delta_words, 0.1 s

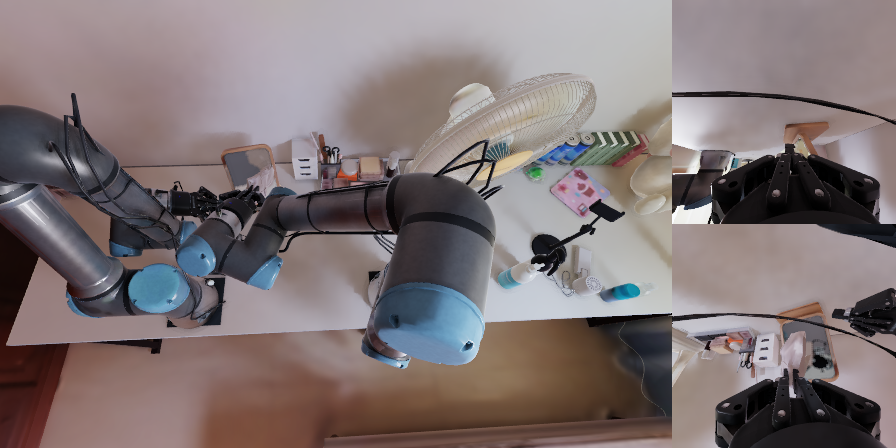R -210 731 436, 15 54 83, -98 1 18, 9. L -335 884 466, 82 53 22, -26 0 96, 0. Camera 950, 2 91 42, 100 -2 0

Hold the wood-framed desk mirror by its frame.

R left 1 up 1 tipaway 0 close 9 L right 0 tipaway 0 close 1
